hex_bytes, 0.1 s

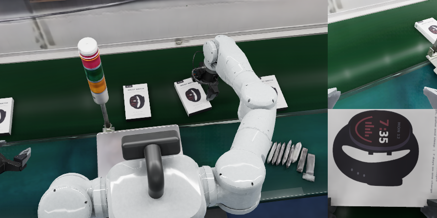R 168 1264 884, -14 99 0, -34 -5 94, 79. L -449 1030 510, 23 59 78, 96 1 -29, 79. Camera 1288, 0 85 53, 100 0 0

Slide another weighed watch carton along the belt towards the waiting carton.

8397FC8087FA801822000800800800800800800000
